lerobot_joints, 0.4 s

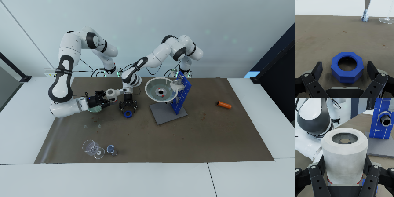R joints -15 33 6 -88 55 66 -131, 533 -263 205, -51 84 -21, 86 52 -1, 66. L joints -50 49 -18 -87 104 116 -130, 571 -164 17, 94 7 -35, 7 -100 0, 88. Camera 1044 -33 878, -59 3 -81, 2 100 2
{"right_j1.pos": -15.5, "right_j2.pos": 32.7, "right_j3.pos": 6.1, "right_j4.pos": -87.8, "right_j5.pos": 54.8, "right_j6.pos": 65.9, "right_j7.pos": -131.1, "right_grip.pos": 76, "left_j1.pos": -49.5, "left_j2.pos": 48.7, "left_j3.pos": -17.8, "left_j4.pos": -86.6, "left_j5.pos": 104.4, "left_j6.pos": 115.6, "left_j7.pos": -129.7, "left_grip.pos": 100}

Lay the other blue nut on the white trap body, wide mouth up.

{"right_j1.pos": -15.5, "right_j2.pos": 32.7, "right_j3.pos": 6.1, "right_j4.pos": -87.8, "right_j5.pos": 54.8, "right_j6.pos": 65.9, "right_j7.pos": -131.1, "right_grip.pos": 30, "left_j1.pos": -49.8, "left_j2.pos": 49.6, "left_j3.pos": -17.2, "left_j4.pos": -85.5, "left_j5.pos": 105.3, "left_j6.pos": 116.5, "left_j7.pos": -129.9, "left_grip.pos": 100}
